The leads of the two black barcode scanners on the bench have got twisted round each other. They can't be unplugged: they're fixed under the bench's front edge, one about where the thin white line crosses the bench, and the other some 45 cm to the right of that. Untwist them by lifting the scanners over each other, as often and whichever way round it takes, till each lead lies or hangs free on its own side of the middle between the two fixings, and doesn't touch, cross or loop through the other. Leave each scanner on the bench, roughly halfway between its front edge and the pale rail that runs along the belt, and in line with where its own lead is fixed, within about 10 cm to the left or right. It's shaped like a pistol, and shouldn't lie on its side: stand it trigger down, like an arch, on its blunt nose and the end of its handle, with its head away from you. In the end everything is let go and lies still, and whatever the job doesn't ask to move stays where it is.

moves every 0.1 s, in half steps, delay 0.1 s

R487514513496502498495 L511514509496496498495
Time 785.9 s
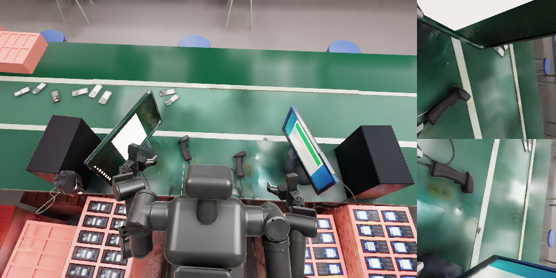C563 R590792346484559579598498521106e576760223 L423791379524558578595501470107e428786265

R476528524494504497495 L522528520494490497495
R450546549491506495486e545538550 L544548538489484491486
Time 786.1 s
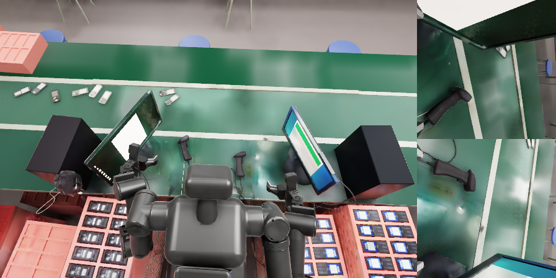C563 R589794347487561578598498519105e578761224 L423793380523559577596500472105e429787266

R436564562487508495488e548560580 L559564549485480487489
R418572572485506495481 L574574559483478486481
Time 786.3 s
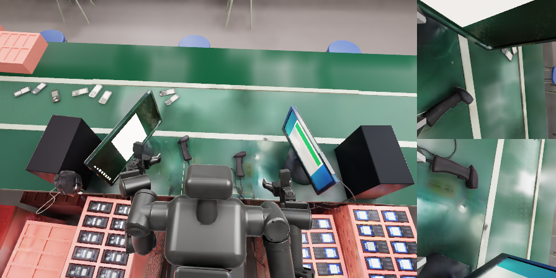C563 R585800352492565575599495514097e581766230 L427799383519562576598496479097e433788271

R417572580485508493487 L578576565483474486487
R414572585485506495481 L581578567480474484481e537506569
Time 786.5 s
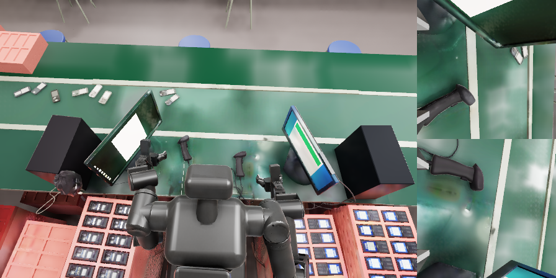C563 R579809358497570571599493511086e583774240 L434808389515567573599491489086e440790277

R414570587485508495487 L572578563481474486487
R416574584485510495486 L564582564481472488486
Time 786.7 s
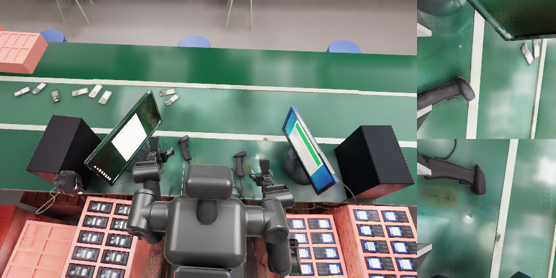C563 R572817365502575566599491507076e579782253 L442815395512571570599485498075e443791284

R412572585485508495492e439540620 L567588566479470486492
R417572578485508495493e442526612 L570590564479472486493e501494570
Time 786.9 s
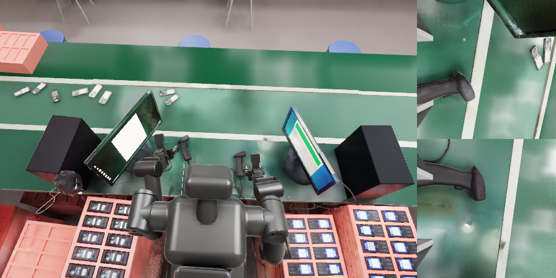C563 R564825373507578562599489504068e572787265 L448823401509574566598481509067e443791289

R427570577485508493500 L566582560481476488500
R439554560488506497500 L548560544485484491500
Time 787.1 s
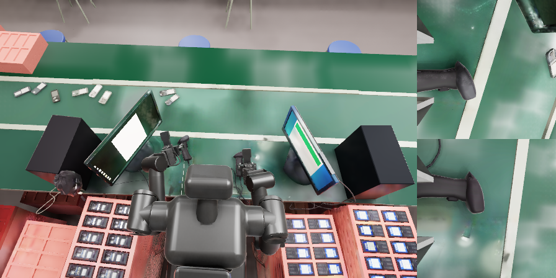C563 R557833380511581557599486501064e566790275 L455833407506579561595477520064e444790295

R452536545492504499500 L537538535489490495500
R480516524e495500531 L516516521496494498500
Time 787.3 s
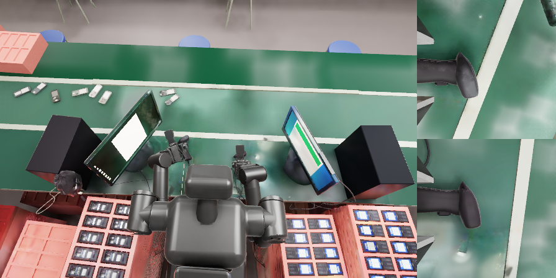C563 R551838386513584553599485499063e561790282 L460838411505582557593475526063e445789300

R489504509e509500511 L509504509
R504500504 L500498502
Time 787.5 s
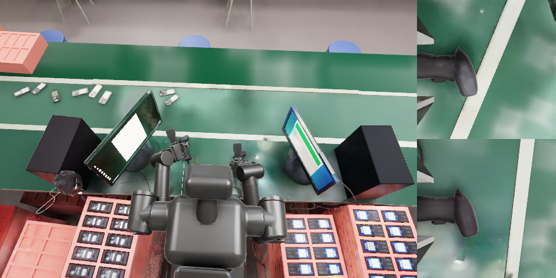C563 R549839387513584552599485499063e560790285 L461840412505582557593475528063e445789302

hold
hold
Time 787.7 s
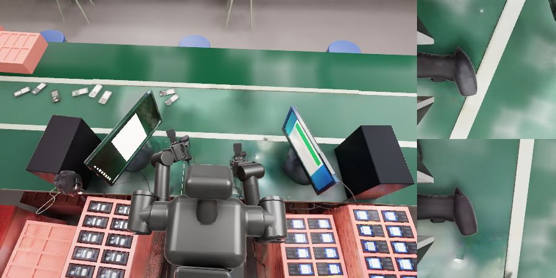C563 R549840388514584552599485499063e561790285 L461840412505582557593475528063e445789302

hold
hold
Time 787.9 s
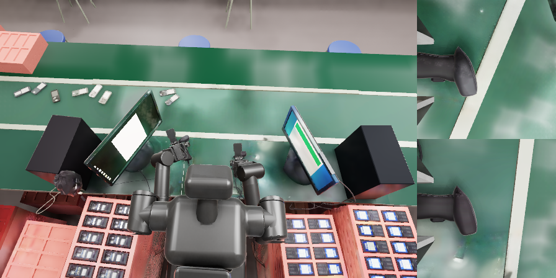C563 R549840388514584552599485499063e561790285 L461840412505582557593475528063e445789302

hold
hold
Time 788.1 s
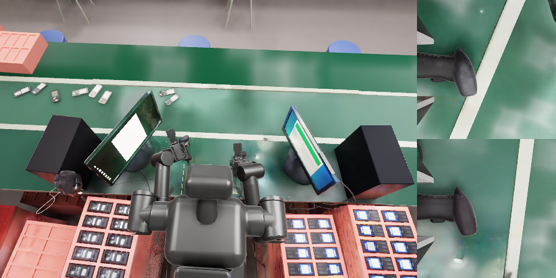C563 R549840388514584552599485499063e561790285 L461840412505582557593475528063e445789302

R503508494501498512500 L504508496497500512500
R505516485502496524500 L507516489494500523500
R516528482502498522500 L513524489494502525500
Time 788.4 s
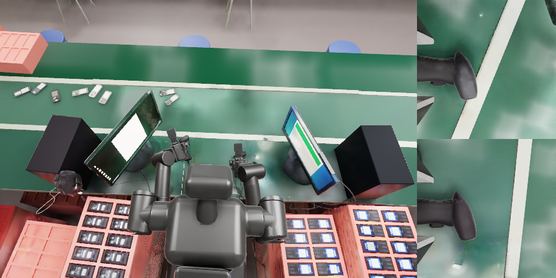C563 R548840388507584553600491501063e563790284 L461840412499583555594481529063e445789303

R515534485502498518500e560494476 L511530493496502520500e485498509
R509538489499498508500e553494489 L510534497497502512500e475496510
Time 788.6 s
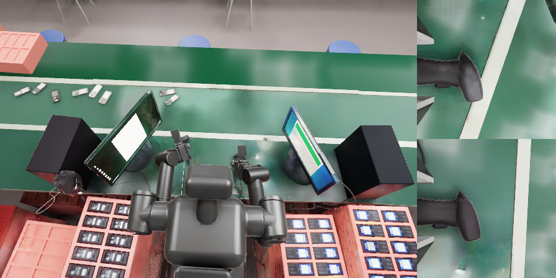C563 R549842386499584555600500501063e567790281 L462843411493584554595489529063e445789303

R514540495 L500536502499502506500
R498534500498500500494 L498534504500500502494
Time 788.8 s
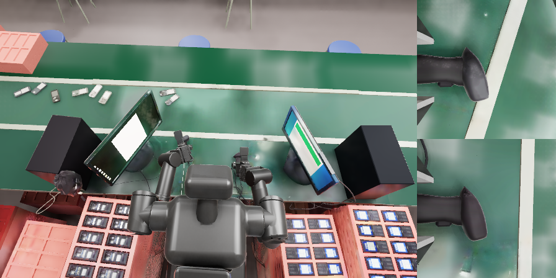C563 R550846386498584554600501502063e572789280 L463846411490584553596493529063e443788304

R498532502500500500494 L500534504500500500494
R500530502500500500494e525496508 L500532504500500500494e471494515
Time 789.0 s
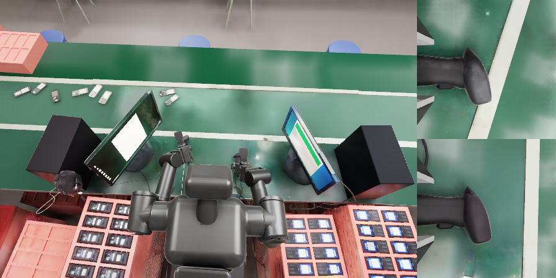C563 R550850386498584554600502502060e573789281 L463849411490584553595493529059e443788305

R500530500e529494509 L500530504e465492517
R504518502500498498463 L490518503498502504464
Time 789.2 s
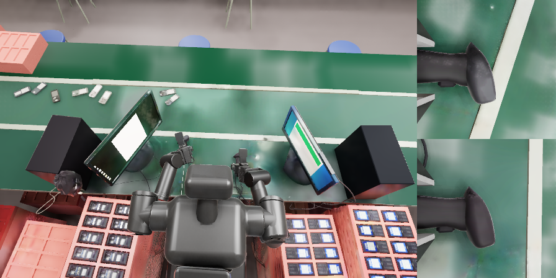C563 R550853386498584554600502501057e575789281 L464852412490584554595492529056e441788306

R498506500500498500464 L498508500498502502465
R498500500500500500474 L498500500500500500475
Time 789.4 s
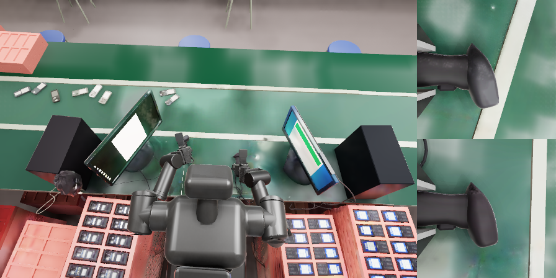C563 R550854386498584554600501502045e576788282 L463854412490584553596493529046e439787307

R500500500500500500475 L498500500500500500475
R500500500500500500476 L498500500500500500475
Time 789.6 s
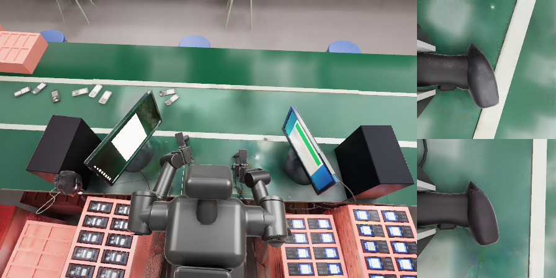C563 R550854386498584554600501502045e576788282 L463854412490584553596493529046e439787307

R498500500500500500476
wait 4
R500474500 L500476500
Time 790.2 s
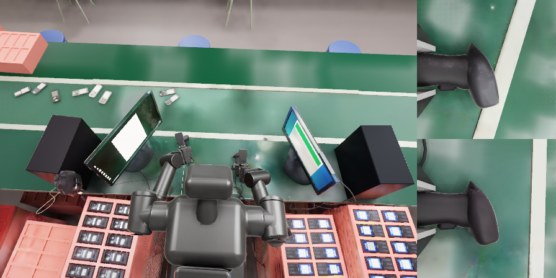C563 R550854386498584554600501502045e576788282 L463854412490584553596493529046e439787307

R500450500 L500452500
R510420503504502502490 L497422494504502500490
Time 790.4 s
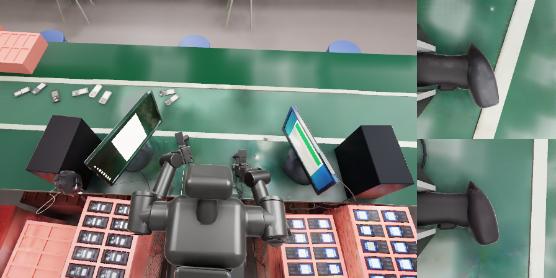C563 R550851386498585553600501502045e576789282 L463851411490584553596494529046e438787307

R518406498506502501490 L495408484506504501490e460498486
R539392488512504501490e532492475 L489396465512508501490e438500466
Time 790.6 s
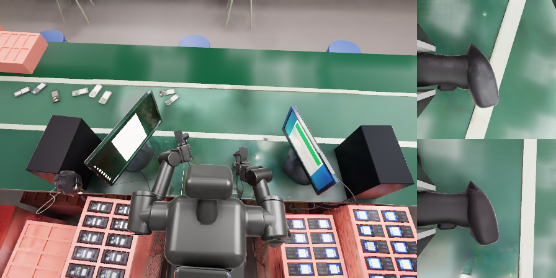C563 R550843385497584554600502502045e576788281 L463843410491584554596493528046e436788305

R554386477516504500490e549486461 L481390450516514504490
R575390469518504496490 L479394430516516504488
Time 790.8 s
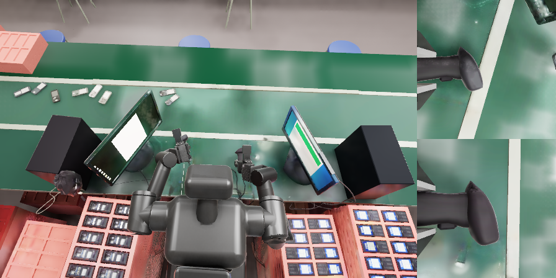C563 R553832384497581558600503501045e579788278 L462831407492581558597492524027e430787302

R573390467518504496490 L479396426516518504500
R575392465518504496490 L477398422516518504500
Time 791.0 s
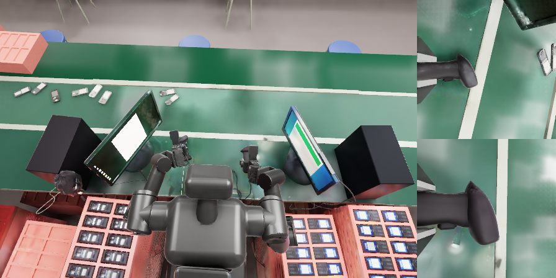C563 R560821381497578563600502501045e583786274 L460820400495577563598491517021e425787296

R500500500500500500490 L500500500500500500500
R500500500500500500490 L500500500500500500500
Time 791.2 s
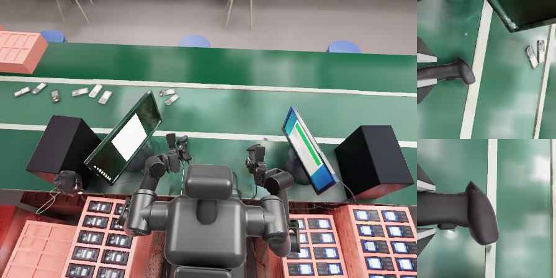C563 R565813379499575566600501500045e584785271 L458812396497574567599492513021e420786291

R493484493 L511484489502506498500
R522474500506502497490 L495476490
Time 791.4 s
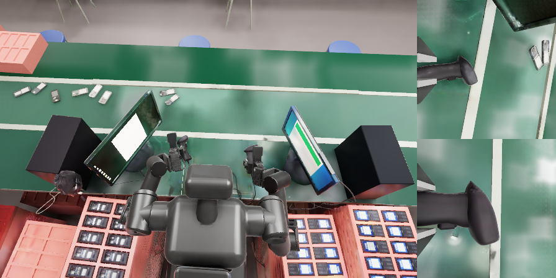C563 R563814379497576565600503501045e584786271 L459813396498575567599491513021e421787292

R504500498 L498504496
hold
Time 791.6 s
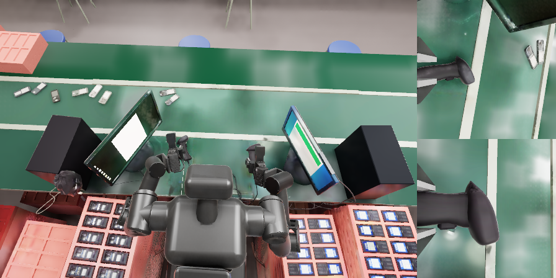C563 R564813378498575566600502501045e585785271 L459811395498574567599492512021e420786291

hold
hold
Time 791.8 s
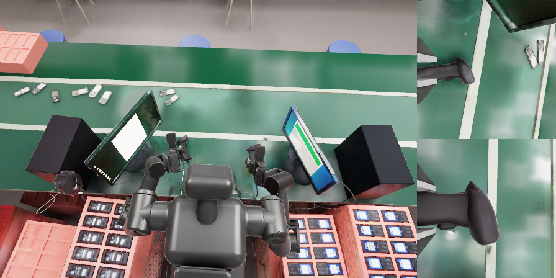C563 R564813378498575566600502501045e585785271 L459811395498574567599492512021e420786291

L503520508496496500506
L503536516492492501506
L511566533488484501520
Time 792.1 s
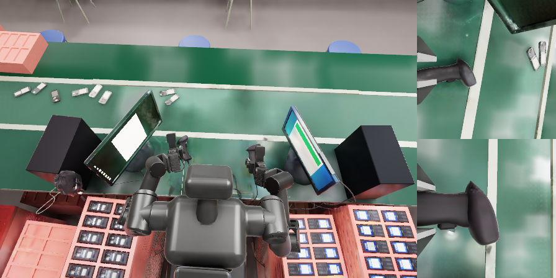C563 R564812378498575566600502501045e585785270 L459814396496575566599493514023e421787292

L515586549484480502517
L521596550482480500525
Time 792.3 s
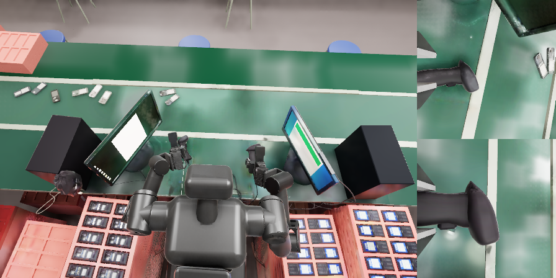C563 R564812378498575566600502501045e585785270 L459822399491578562598495521035e426788295

L519590552484480502517e543494568
L518566540488486501517e524490558
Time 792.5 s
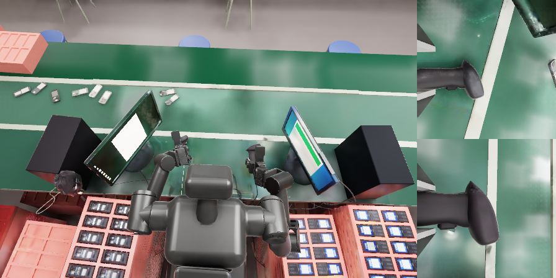C563 R564812378498575566600502501045e585785270 L460832404486582556596497528049e431788300

L513542529492490501509
L508516517496494500505
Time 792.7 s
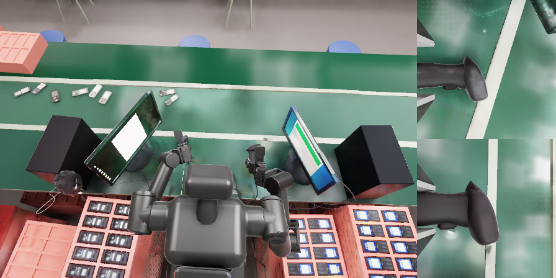C563 R564812378498575566600502501045e585785270 L461838407483584551594499533059e433787305

L507504507
L502496504
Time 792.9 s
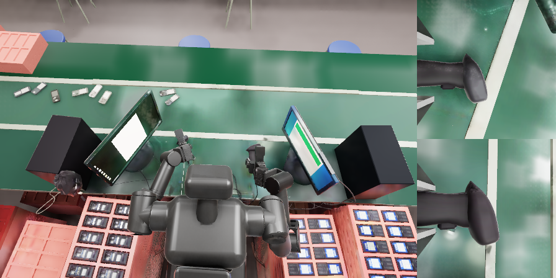C563 R564812378498575566600502501045e585785270 L462840408482585550594499535062e434787307

L502498502
hold
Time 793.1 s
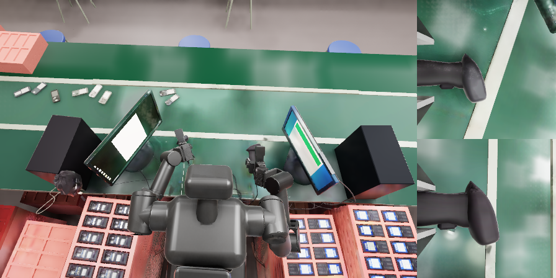C563 R564812378498575566600502501045e585785270 L462840409482585550594499535062e434787308

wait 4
L502516502
L501530506500502500500
L503544508
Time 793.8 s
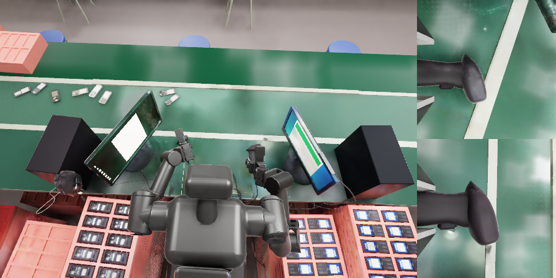C563 R564812378498575566600502501045e585785270 L462843409482585550594500534062e435787308

L501550512502502498500e483492516
L501546508502502498495e481492516
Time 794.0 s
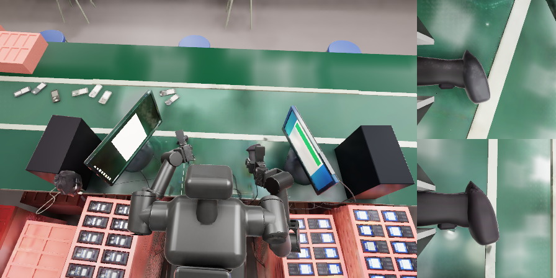C563 R564812378498575566600502501045e585785270 L462846410483585550594499534062e434786309

L495536507500502502495
L499528506500502500495
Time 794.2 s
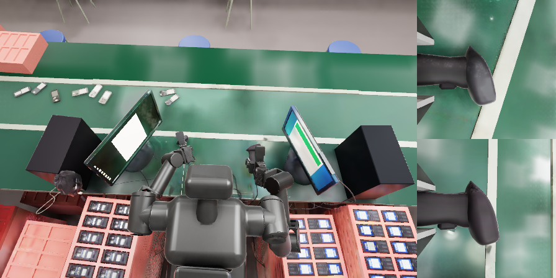C563 R564812378498575566600502501045e585785270 L462851410483585550594499533060e433786310

L501526508
L501516506502500500463
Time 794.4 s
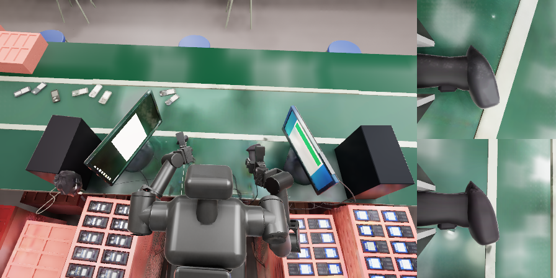C563 R564812378498575566600502501045e585785270 L462854411483585550594499533056e433785311

L502504502502500500464e493496507
L502500502500500500475e490496505
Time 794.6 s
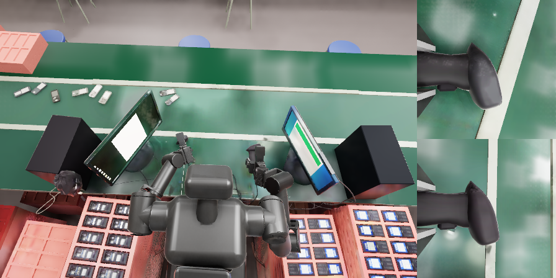C563 R564812378498575566600502501045e585785270 L462855411484585551594499533046e433785311

L496500502500500502476
L496498502500500500476
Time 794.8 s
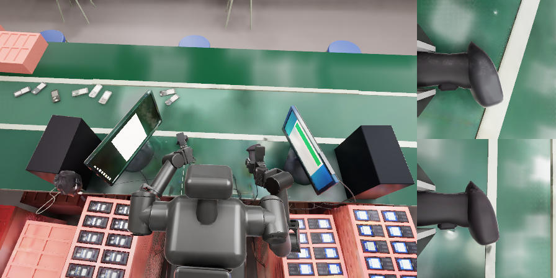C563 R564812378498575566600502501045e585785270 L462855411484585551594499533045e433785312

L498500500500500500476
L498500500
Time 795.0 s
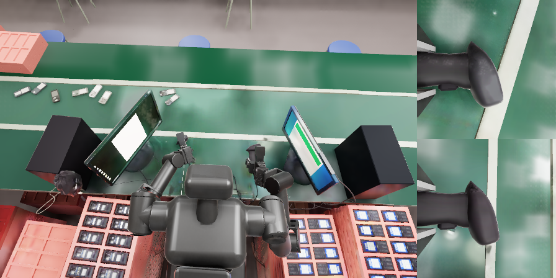C563 R564812378498575566600502501045e585785270 L462855411483585550594499533045e432785312

hold
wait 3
R510486495502502500490 L500474500
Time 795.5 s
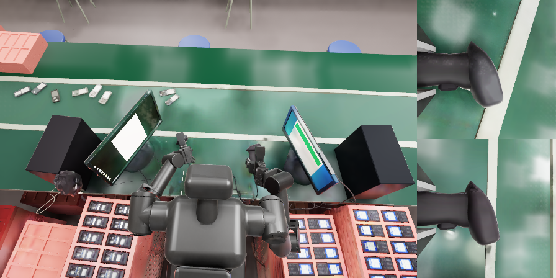C563 R564812378498575566600502501045e585785270 L462855411483585550594499533045e432785312

R519472490504502500490 L500450500
R537446482510502499490e538480474 L497420494504502500490
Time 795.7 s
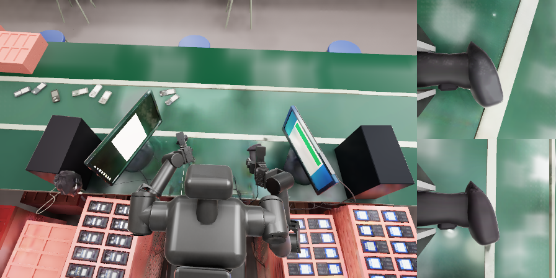C563 R566811378498574567600502500045e585785270 L462852411484585550594499533045e431785312

R548428477512502499490e553470465 L495406486506504501490
R565416470514504497490 L489396465510510503490
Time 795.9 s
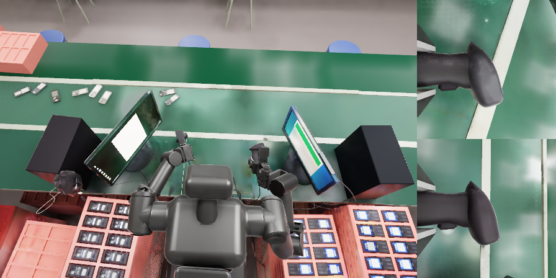C563 R569804376498571570600503500045e589783267 L462843410484584551595498532045e429785310

R569406467516506498490 L485390447514516503490
R565412470516506498490 L479390432516518502490
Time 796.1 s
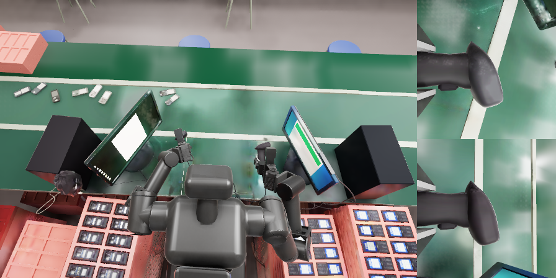C563 R575795373499568574600502499045e593780264 L462832407486582556596497528045e424785306

R560422474514504497490e556450451 L477392426518518504490
R542446480508504497490e560446456 L477394424518518504490
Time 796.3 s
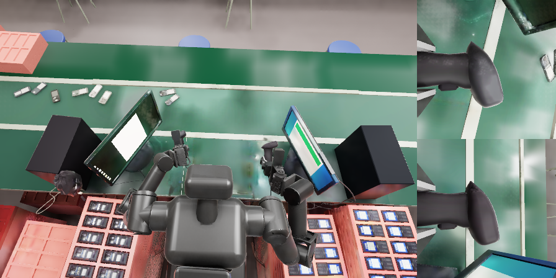C563 R581786370500563578600503498045e596777260 L460821400490578561598496521045e417784300

R533468483504502496490 L477396424516520504490
R513486491 L477394426519520506490
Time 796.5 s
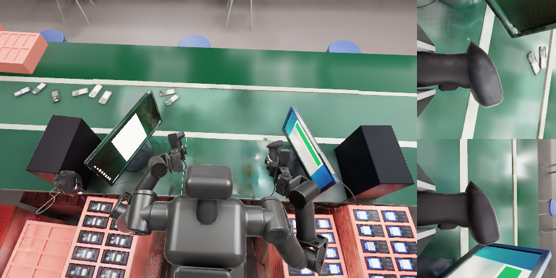C563 R585781368502561579600501497045e601772255 L458807391495573568599496512045e408780292

R504496498 L475392426519518506490e446468437
Re519480488 L479398428516518504490e454468440
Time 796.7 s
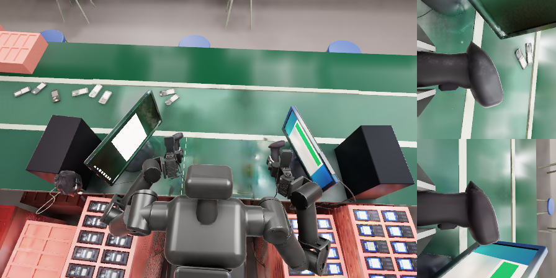C563 R586780368502561580600501496045e602771254 L456796384499568573600497504045e402777287

Re521476488 L478406436516516504490
R500506496 L483432451512512503490
